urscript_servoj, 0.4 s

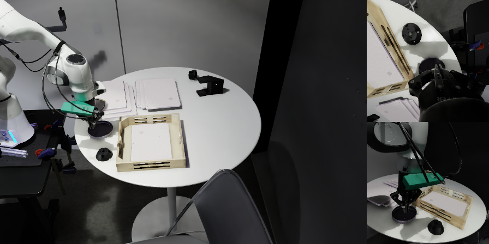R joints -1 -8 -15 -146 1 136 -94, 420 -118 68, -2 4 -100, -98 22 3, 7. Camera 828 -1202 1006, 0 76 -65, 100 0 0
servoj([-0.0258, -0.1468, -0.2652, -2.5455, 0.0156, 2.3712, -1.6453])
rq_move(235)

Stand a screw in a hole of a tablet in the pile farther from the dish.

servoj([-0.0230, -0.1105, -0.2490, -2.5549, -0.0216, 2.4452, -1.6013])
